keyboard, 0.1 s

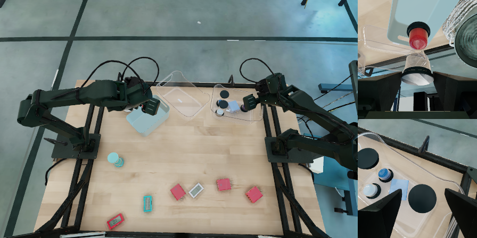R 364 799 484, -25 78 57, 92 1 40, 60. L -141 701 412, 25 79 55, -91 0 41, 46. Camera 935, 1 91 41, 100 -1 0

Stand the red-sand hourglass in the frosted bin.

L> x46
